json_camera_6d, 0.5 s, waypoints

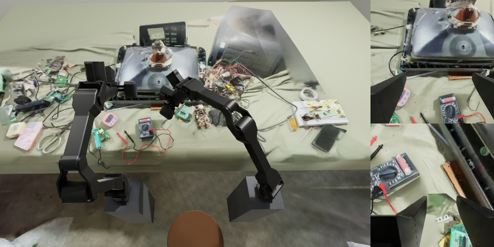R -95 -87 967, -55 26 79, 36 -79 50, 35. L -273 -145 782, 2 -31 95, 100 -2 -2, 86. Camera 874, 0 -54 -84
{"right": {"position": [-0.095, -0.087, 0.967], "rotation": [-0.757, -0.559, -0.339, 0.356, -0.787, 0.504], "gripper": 0.035}, "left": {"position": [-0.273, -0.145, 0.782], "rotation": [-0.022, -0.949, -0.314, 1.000, -0.016, -0.022], "gripper": 0.086}}

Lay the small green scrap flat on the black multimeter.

{"right": {"position": [-0.214, 0.037, 0.934], "rotation": [-0.783, -0.311, -0.539, -0.025, -0.850, 0.527], "gripper": 0.028}, "left": {"position": [-0.273, -0.145, 0.782], "rotation": [-0.022, -0.949, -0.313, 1.000, -0.016, -0.022], "gripper": 0.086}}
